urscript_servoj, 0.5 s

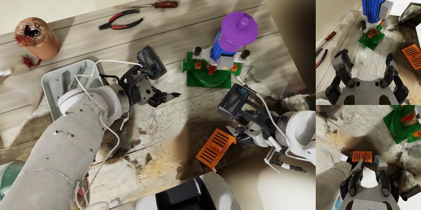R joints 57 -38 -32 -129 36 33 54, 346 -120 157, 32 27 -91, 56 -83 -5, 28. L joints -41 -81 74 -83 -17 -34 39, 521 -3 129, 23 -88 -41, -97 -25 0, 101. Camera 344 107 703, 19 -11 -98, -31 -95 4
servoj([0.9964, -0.6691, -0.5598, -2.2592, 0.6228, 0.5788, 0.9343]) # right
rq_move(196) # right
servoj([-0.7154, -1.4086, 1.2944, -1.4521, -0.2933, -0.5876, 0.6821]) # left
rq_move(41) # left

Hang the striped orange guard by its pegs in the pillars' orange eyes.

servoj([0.9316, -0.7576, -0.5095, -2.3856, 0.7070, 0.7722, 0.8088]) # right
rq_move(38) # left
